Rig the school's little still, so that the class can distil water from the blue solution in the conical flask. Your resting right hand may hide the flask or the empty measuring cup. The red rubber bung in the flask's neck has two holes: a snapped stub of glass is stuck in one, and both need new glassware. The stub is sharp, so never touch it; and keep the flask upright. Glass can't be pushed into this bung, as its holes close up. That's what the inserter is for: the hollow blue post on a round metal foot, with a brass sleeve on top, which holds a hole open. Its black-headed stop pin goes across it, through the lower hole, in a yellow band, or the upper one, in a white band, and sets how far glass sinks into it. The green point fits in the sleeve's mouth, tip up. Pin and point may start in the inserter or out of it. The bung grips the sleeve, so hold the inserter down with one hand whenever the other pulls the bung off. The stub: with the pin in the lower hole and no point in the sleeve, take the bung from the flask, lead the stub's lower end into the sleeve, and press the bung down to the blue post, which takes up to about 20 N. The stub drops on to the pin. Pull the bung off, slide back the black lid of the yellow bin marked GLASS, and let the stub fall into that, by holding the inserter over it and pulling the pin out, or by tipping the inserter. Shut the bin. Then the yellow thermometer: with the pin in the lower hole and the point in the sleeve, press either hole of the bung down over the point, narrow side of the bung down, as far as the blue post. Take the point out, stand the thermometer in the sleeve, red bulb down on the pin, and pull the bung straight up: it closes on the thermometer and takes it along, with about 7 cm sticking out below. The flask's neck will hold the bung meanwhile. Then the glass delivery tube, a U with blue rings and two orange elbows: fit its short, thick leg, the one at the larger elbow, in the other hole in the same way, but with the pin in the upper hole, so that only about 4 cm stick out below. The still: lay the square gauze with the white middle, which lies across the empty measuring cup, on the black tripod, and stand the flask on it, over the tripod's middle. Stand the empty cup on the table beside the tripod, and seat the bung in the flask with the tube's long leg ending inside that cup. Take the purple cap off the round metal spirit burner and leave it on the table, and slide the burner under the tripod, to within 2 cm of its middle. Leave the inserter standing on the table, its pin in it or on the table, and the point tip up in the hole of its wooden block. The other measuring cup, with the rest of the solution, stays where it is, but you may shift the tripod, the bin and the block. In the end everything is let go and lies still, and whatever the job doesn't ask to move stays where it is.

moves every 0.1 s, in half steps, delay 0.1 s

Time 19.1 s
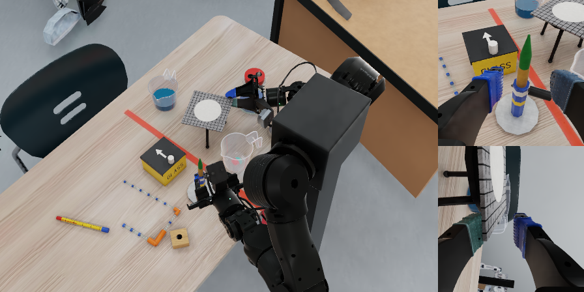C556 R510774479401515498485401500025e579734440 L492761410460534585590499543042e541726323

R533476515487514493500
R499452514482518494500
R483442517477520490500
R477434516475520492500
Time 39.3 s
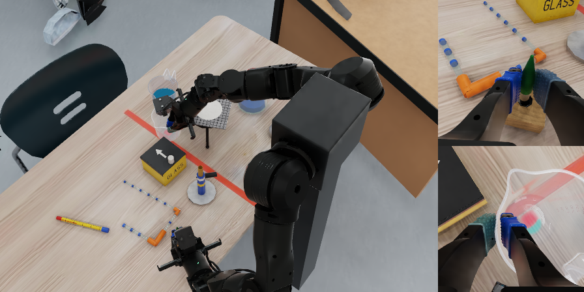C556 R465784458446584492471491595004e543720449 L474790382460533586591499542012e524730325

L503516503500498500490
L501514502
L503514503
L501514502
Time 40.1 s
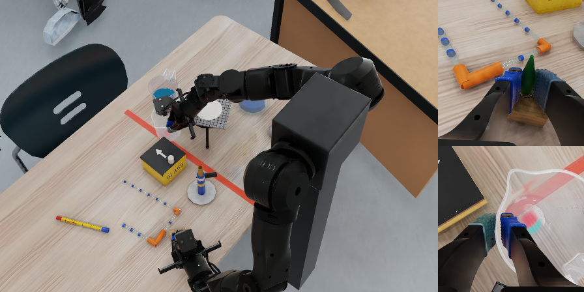C556 R465784458446584492471491595004e543720449 L473793382459533585590499543012e523733329

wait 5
R500500500500500500540
R502498499500500500540
R496494495498498504529
R491492492498498504510
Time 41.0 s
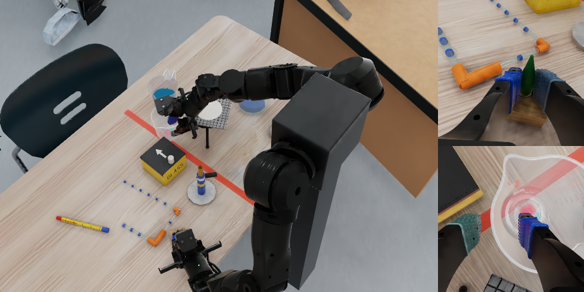C556 R467785460448585494472490596042e544720450 L474794382459533585590499543012e523733329

R494462489
R497434490
R518422493496502514500
R540424496497506518500
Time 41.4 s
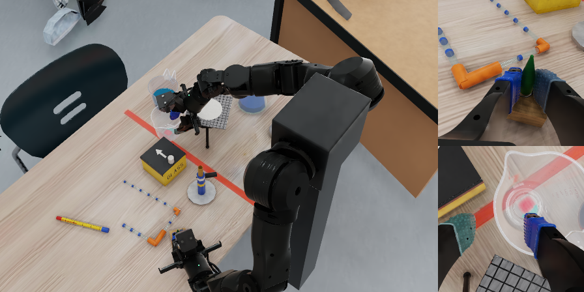C556 R469777460448585495473489596043e551720453 L474794382459533585590499543012e523733329

R559444496495508517500
R555452492495508519500
R553454493495510519500
R532466492496506514500
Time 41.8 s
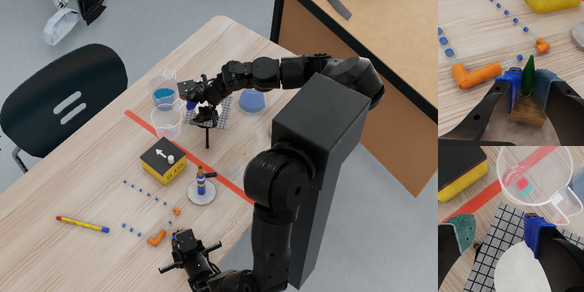C556 R484770461441581499482489598043e568720458 L474794382459533585590499543012e523733329

R529464494497504515500
R541458493497508518500
R558458499497510518500
R532466495497504515500
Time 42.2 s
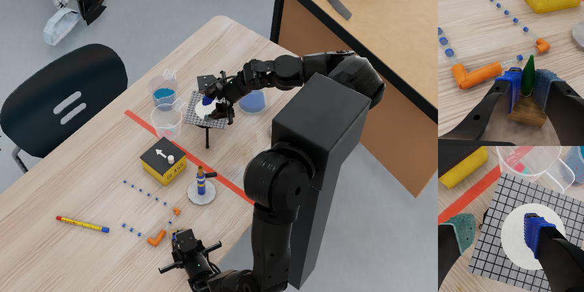C556 R494766462436576502489489599043e581718459 L474794382459533585590499543012e523733329

R533470496499506514500
R544468498498510520500
R560472501497510518500
R560482501497510518500
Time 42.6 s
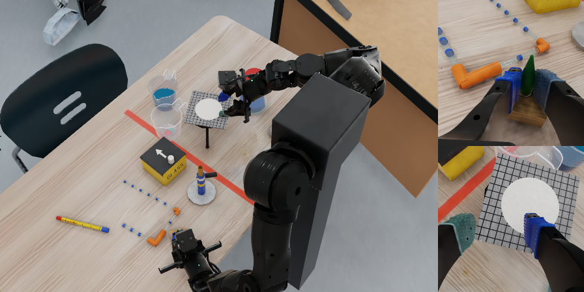C556 R505763463430571505497490599043e594711458 L474794382459533585590499543012e523733329

R560490501498512520500
R556498499497510515500
R552508497497510515500
R550516501499512518500
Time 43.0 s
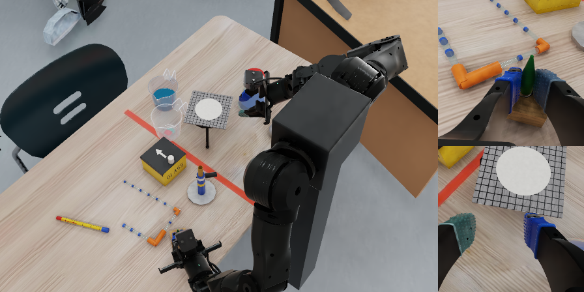C556 R518764464424564511507491599043e604703456 L474794382459533585590499543012e523733329

R556526499497512515500
R558534502497512513500
R555538502497512513500
R555540502497512515500
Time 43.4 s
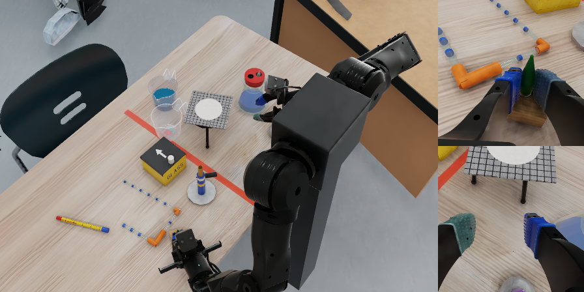C556 R530770465420557517516492598043e608700454 L474794382459533585590499543012e523733329

R534524501497508513500
R533526499496508511500
R537526501497510515500
R551540500494512512500
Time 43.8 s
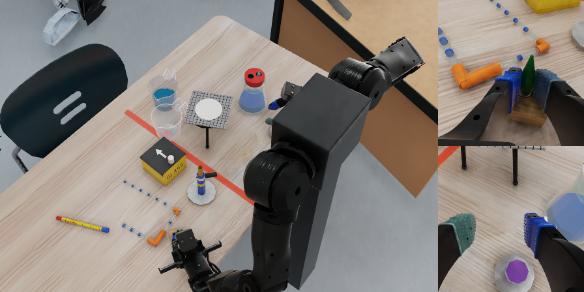C556 R539777466417551522522494597043e609702451 L474794382459533585590499543012e523733329

R533526499496510511500
R524520501498508510500
R520514499497508513500
R522516498498508510500
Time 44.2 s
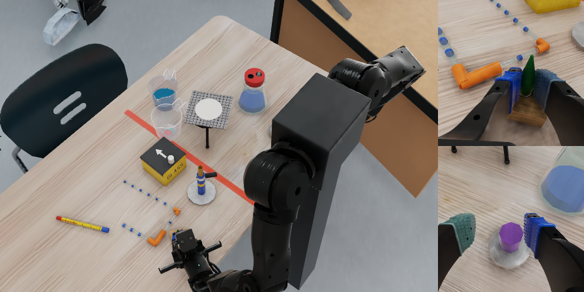C556 R547783466416547526528496596043e610706448 L474794382459533585590499543012e523733329

R516512497498506510500
R510508500498506510500
R507506499499504508500
R503504497499504508500
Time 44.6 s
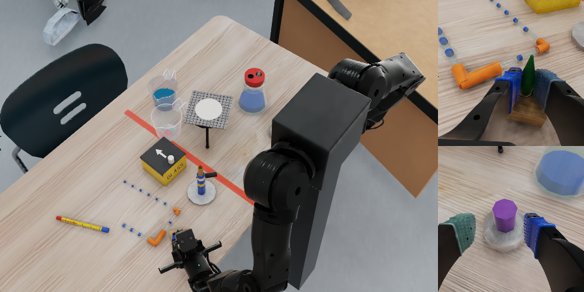C556 R551786467415545528531497595043e610709446 L474794382459533585590499543012e523733329

R503504497498504507500
R503504497498504507500
R503502497499504508500
R499500496499504508500
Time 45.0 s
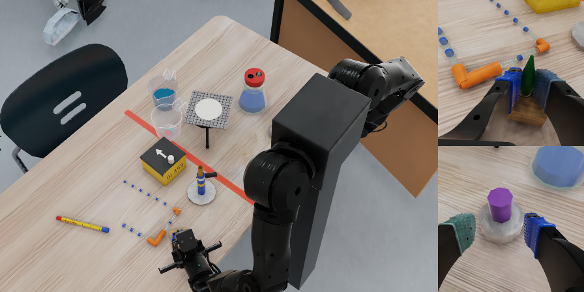C556 R553788467415544530532498595043e610711445 L474794382459533585590499543012e523733329

R495496497498502507500
R492494496498500507500
R490492498
R490492498
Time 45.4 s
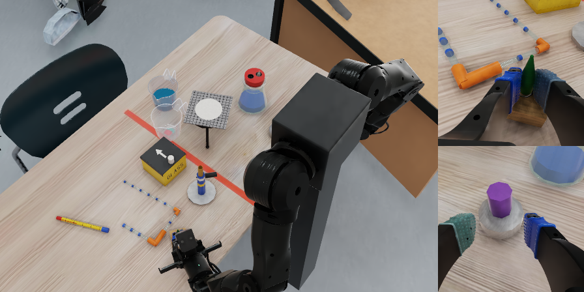C556 R554788467415544530533498595043e610712444 L474794382459533585590499543012e523733329

R489492499
R489492499
R489492499
R489492499
R489492499
R489492499
R490494498
R494496499
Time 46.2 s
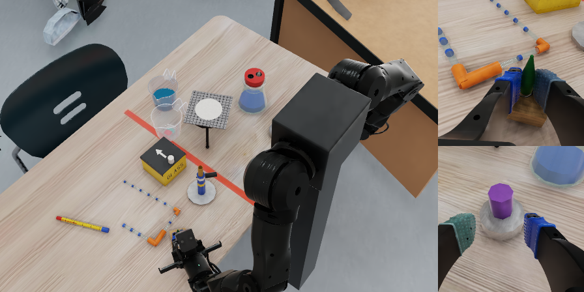C556 R554788466415543530533499595043e610712444 L474794382459533585590499543012e523733329

R496496501
R496496501
R496498501
R496498501
R497498500
R497496500
R496496501
R497496503
R497496503
R496496501
R496496501
R497498503
R497498503
R498498501
R475506510 L500500500500500500525
R452516521 L500500500500500500525
R446516523 L500500500500500500519
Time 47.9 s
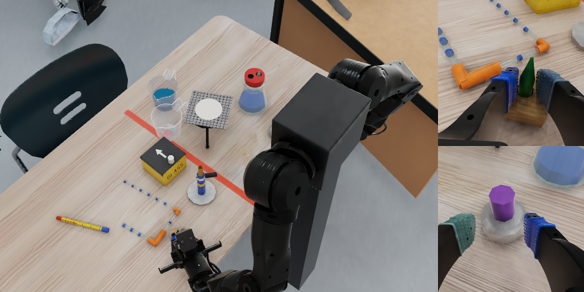C556 R549789467414542530533500595043e609714444 L474793382459533585590499543033e523733328

R457514520
R478508510 L506482482496498498500
R491502505 L514462466493496495500
L496450483489494493500
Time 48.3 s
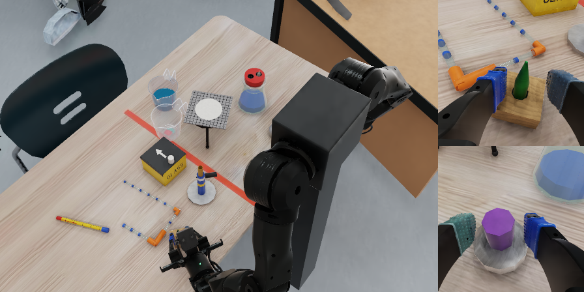C556 R544791470414542530533500594043e606718444 L475790381459534585590497544036e525731326

L480448514484492493500
R496498501 L471438537488492494500
R496498501 L469436538489492493500
R496498501 L471440537487492493500
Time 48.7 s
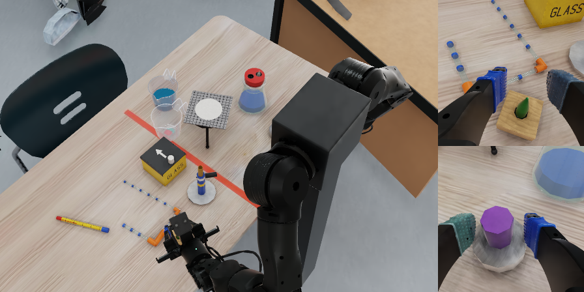C556 R544791470414542530533500594043e606718444 L471781385457547577586496551036e528726320

L469440538488492494500
L470440542489492493500
L468440546487490493500
L468440546490492498500
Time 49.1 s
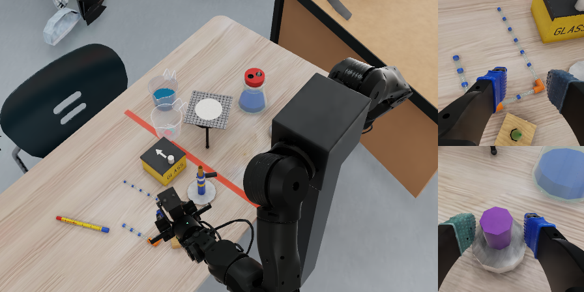C556 R544791470414542530533500594043e606718444 L466772393456559568582495557036e526726321

L477450557491492495500
L483464565486488489500
L490468554493494495500
L498480558495494497500
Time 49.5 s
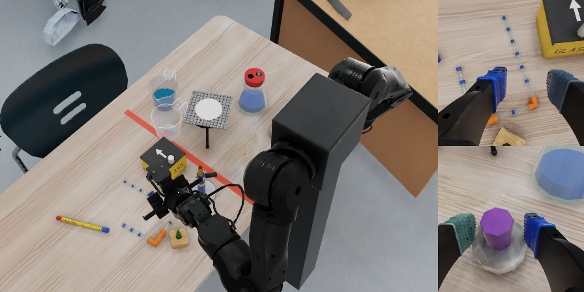C556 R544791470414542530533500594043e606718444 L462764403455566560578496563036e519732328

L508504563487490490500
L510500564494494492500
L511504561495494494500
L518522557491490492500
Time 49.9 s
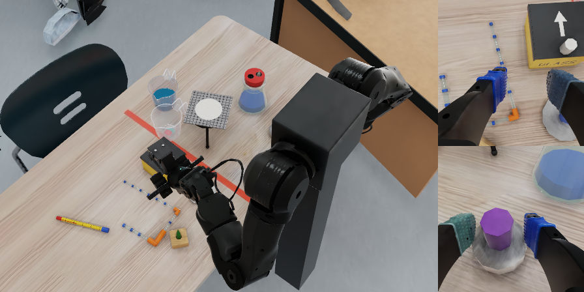C556 R544791470414542530533500594043e606718444 L464767412455575549573498569036e515737339

L526526564491494489500
L517514543495496494500
L511508535496496495500
L511514530493494495500
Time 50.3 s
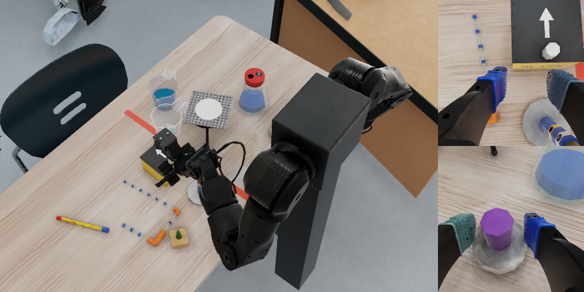C556 R544791470414542530533500594043e606718444 L468771420457579543570499572036e514740349

L512514531496496495500
L510510528496498495500
L508508519
L507506518497498497500e511506527
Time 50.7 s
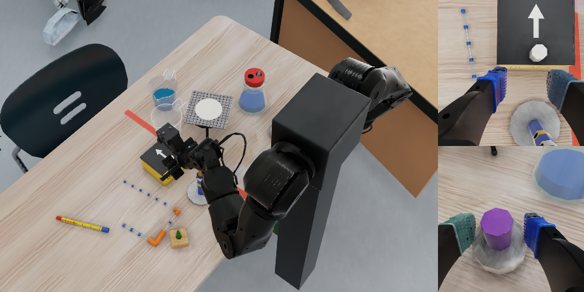C556 R544791470414542530533500594043e606718444 L470774425459582540568499573036e514741355

L504506515e513504526
L507506515499496496500
L504506512
L504506512497498497500
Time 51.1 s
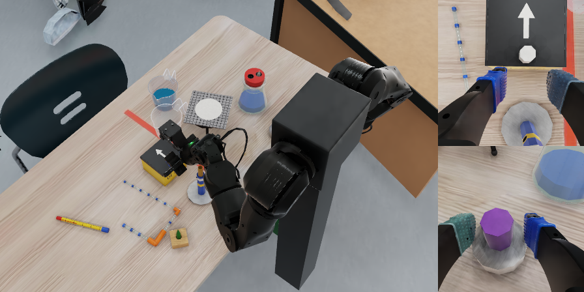C556 R544791470414542530533500594043e606718444 L471775428459583538567499574036e515742359

L502504509
L499498506
hold
hold
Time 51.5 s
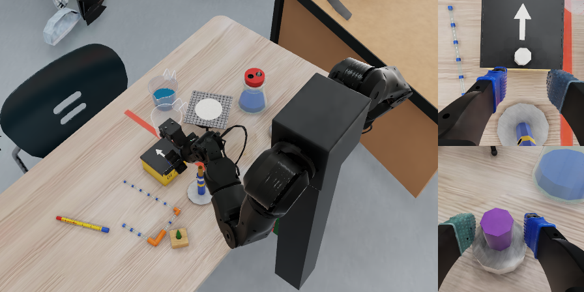C556 R544791470414542530533500594043e606718444 L471776429460584537567499574036e515742361

hold
R500500500500500500460 L486518509
R500500500500500500460 L474538516
R500500500500500500471 L477544516
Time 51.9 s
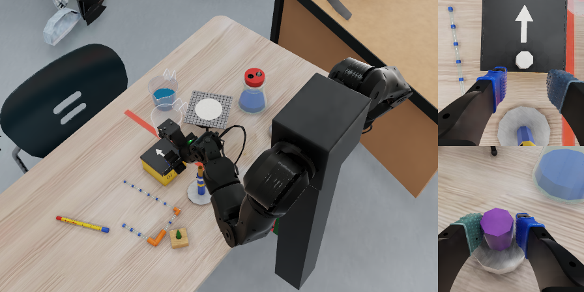C556 R544791470414542530533500594025e606718444 L469780431460584537567500574036e515742362

R500500500500500500475 L480536514
R500500500500500500475 L489520509
R500500500500500500475 L495506504
hold
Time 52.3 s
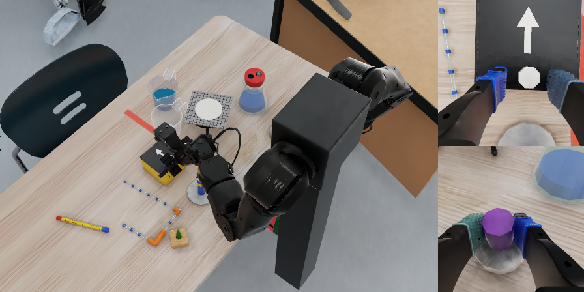C556 R544791470414542530533500594025e606718444 L467784432460584536567500574036e514742365

hold
R501494502
R503488503
R505484503
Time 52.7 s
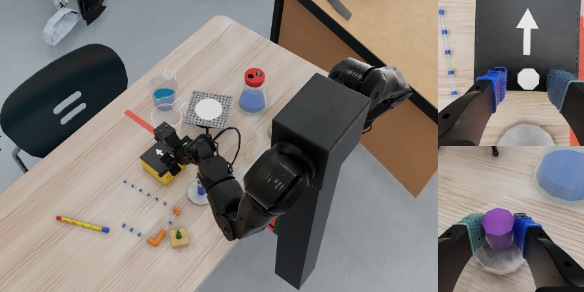C556 R543790470414542529532500595025e606717444 L467784432460584536567500574036e514742365

R507484502
R507472502 Le488498494
R506460501 Le488498494
R505452503502504499490 L496500495
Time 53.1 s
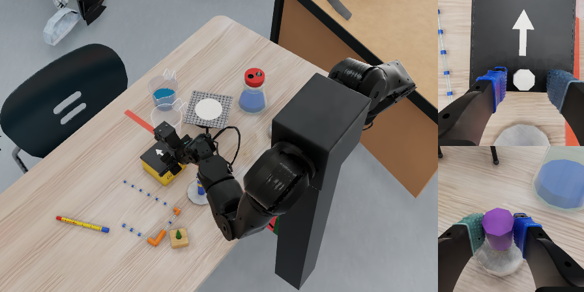C556 R544785470414542530533500595025e608712446 L467784433461584537567498574036e513741365

R505452506500506497490 L495502494
R517486527500516500490 L496502495
R529520549500526500490 L496502495
R531532544500524500490 L499500496
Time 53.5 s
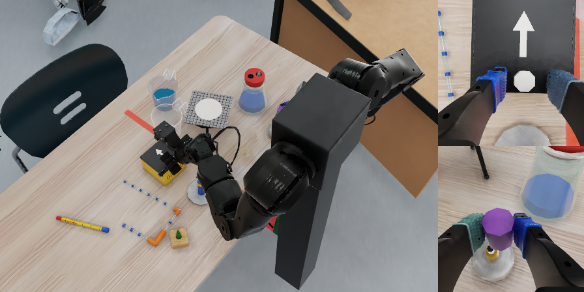C556 R547782475418542539543500590025e609709447 L467784433461584537567498574036e513741365

R528530547500524500490 L499502496
R528528557501526502490 L499502496
R527526553503524500490 L498502494
R522528539503518500490 L498500494
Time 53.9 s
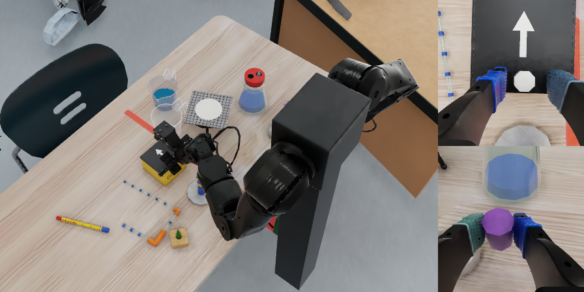C556 R552788484426543552557500582025e608715445 L467784433461584537567498574036e512741365

R513528526501514502490 L499502496
R511526520501510502490 L499502496
R508516516502506499490 L499502496
R506514511 L499502496
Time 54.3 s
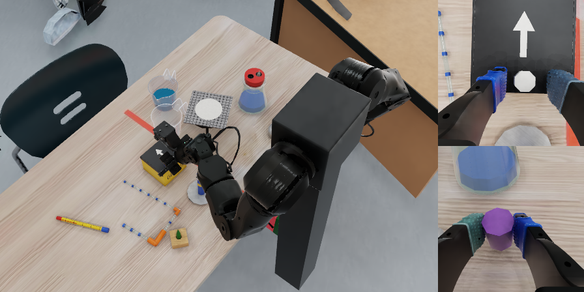C556 R554793488429542557563500578025e605719443 L467784433460584537567498574036e512741365

R504514505 L499500496
R502516499 L499500496
R501514502 L499502496
R503516500 L497502497
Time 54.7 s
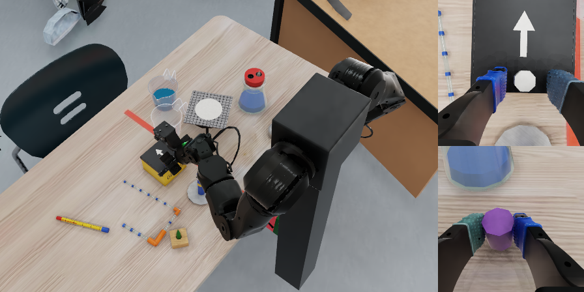C556 R554795489430542558563500577025e603722442 L467784433460584537567499574036e512741365

R502516499 L499502496
R502510499 L497500497
L497500497
L499500496
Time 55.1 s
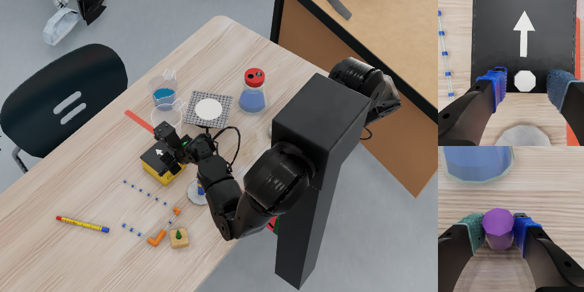C556 R554797489430542558563499577025e601724441 L467784433460584537567499574036e512741365

L497500497
L497502497
L499502496
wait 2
L499500496
L497500497
hold
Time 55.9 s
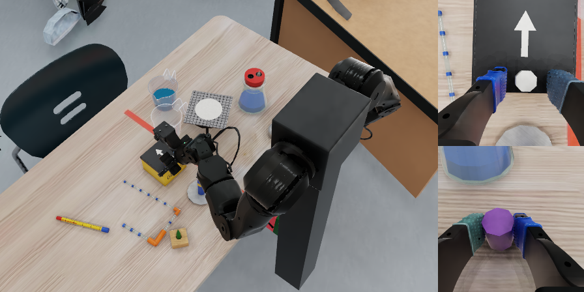C556 R555797489430542558563499577025e601724441 L467784433460584537567499575036e512741364

hold
R500500500501502502517 L499500498498498501464
R500500500501502502517 L499500498498498501464
R500500500500500500514 L500500500500500500479
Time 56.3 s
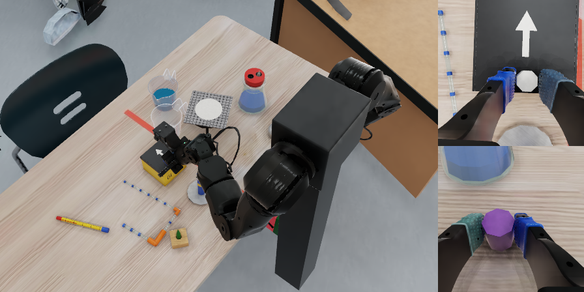C556 R554797489430542558564500577038e601724441 L466784433460584536566499575016e512741364

L501500502500500500485
L500500500500500500485
L500500500500500500485
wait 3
R513476487
R524454473501500502500
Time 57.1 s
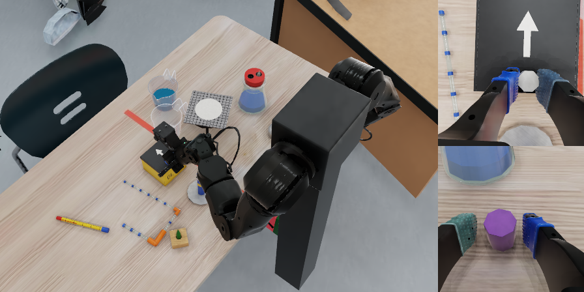C556 R554796488429541558563499578041e603722441 L466784433460584536566499575016e512741365

R526456469500498503500
R505478452505496509500 L487500513
R491492438511494517500 L473500524
R489506424507494515500 L469500528
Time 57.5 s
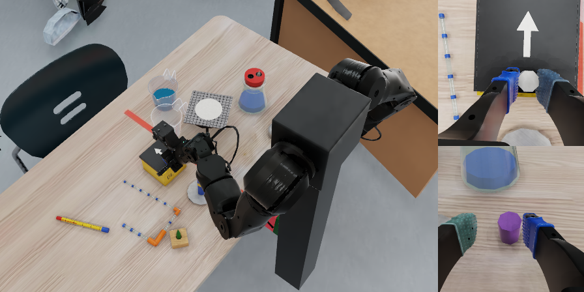C556 R556789480425533557560499580041e607719440 L464784435459584536566500575016e511740367

R495512427507496512500 L469500528
R497508436507496512500 L472500525
R496510441505496509500 L476502522
R499508454505496506500 L481500518e474486516
